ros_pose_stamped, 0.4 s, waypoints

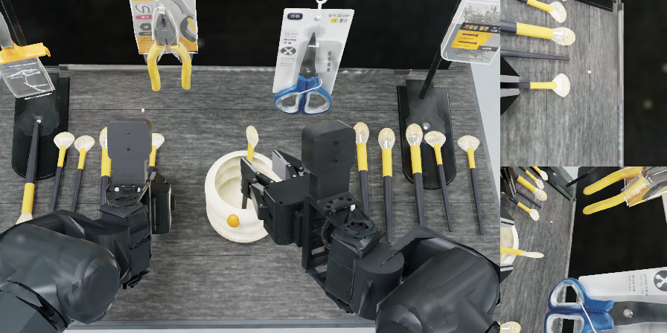R 540 5 140, 76 44 -49, 39 -90 -20, 36. L 565 163 31, 70 2 -71, 3 -100 0, 7. Camera 153 29 875, 47 -1 -88, 3 -100 3
right_pose: {position: {x: 0.5402, y: 0.0051, z: 0.1402}, orientation: {x: -0.852, y: -0.128, z: -0.472, w: 0.186}}
right_gripper: {position: 0.0358}
left_pose: {position: {x: 0.5651, y: 0.1627, z: 0.0310}, orientation: {x: -0.925, y: -0.014, z: -0.379, w: 0.007}}
left_gripper: {position: 0.0067}

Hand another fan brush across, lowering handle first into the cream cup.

right_pose: {position: {x: 0.4948, y: 0.0253, z: 0.2034}, orientation: {x: -0.863, y: -0.121, z: -0.383, w: 0.307}}
right_gripper: {position: 0.0372}
left_pose: {position: {x: 0.5058, y: 0.1491, z: 0.1194}, orientation: {x: -0.844, y: 0.052, z: -0.529, w: -0.071}}
left_gripper: {position: 0.0000}
